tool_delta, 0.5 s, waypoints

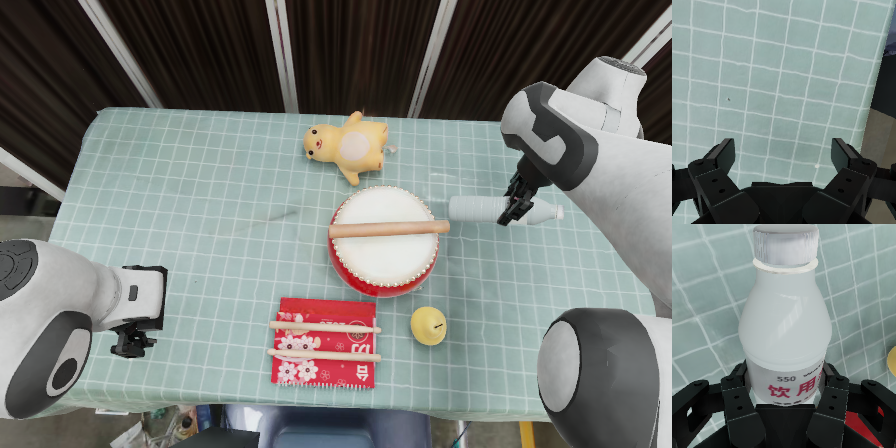R 374 717 317, -15 95 -29, -38 -33 -87, 55. L -327 677 87, 0 100 0, 8 0 -100, 85. Camera 827, 1 93 37, 100 -1 0

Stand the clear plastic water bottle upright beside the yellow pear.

R507581486484526547460 L500500500500500501501
